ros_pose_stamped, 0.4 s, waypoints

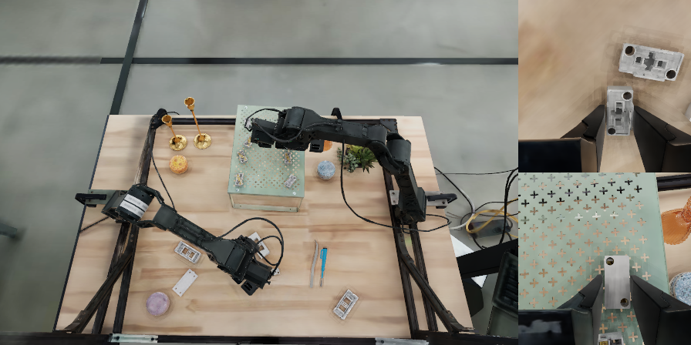R 189 -77 174, 48 -7 -88, -12 -99 1, 20. L -175 93 13, 2 3 -100, -68 -73 -3, 20. Camera -310 10 1022, 42 1 -91, 1 -100 -1
right_pose: {position: {x: 0.1890, y: -0.0770, z: 0.1735}, orientation: {x: 0.967, y: -0.057, z: 0.249, w: 0.022}}
right_gripper: {position: 0.0199}
left_pose: {position: {x: -0.1752, y: 0.0934, z: 0.0128}, orientation: {x: -0.930, y: 0.366, z: -0.003, w: 0.015}}
left_gripper: {position: 0.0201}

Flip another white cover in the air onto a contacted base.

right_pose: {position: {x: 0.1887, y: -0.0773, z: 0.1719}, orientation: {x: 0.966, y: -0.057, z: 0.251, w: 0.022}}
right_gripper: {position: 0.0349}
left_pose: {position: {x: -0.1753, y: 0.0931, z: 0.0190}, orientation: {x: -0.930, y: 0.366, z: -0.003, w: 0.015}}
left_gripper: {position: 0.0000}
